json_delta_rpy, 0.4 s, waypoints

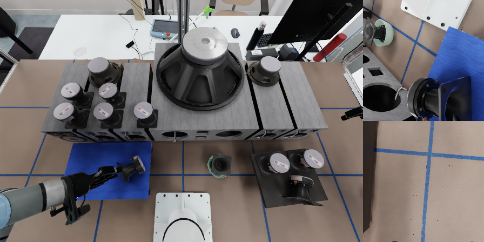R 443 -808 186, 0 -3 -100, 7 -100 3, 87. L 204 266 199, 32 -56 -77, -40 66 -64, 40. Camera 165 11 811, 39 -1 -92, -1 -100 1

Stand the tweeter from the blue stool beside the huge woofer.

{"left": {"position": {"x": 53.8, "y": 6.9, "z": 95.6}, "rotation": {"roll": 21.2, "pitch": 8.5, "yaw": 4.1}, "grip": 0.51}}
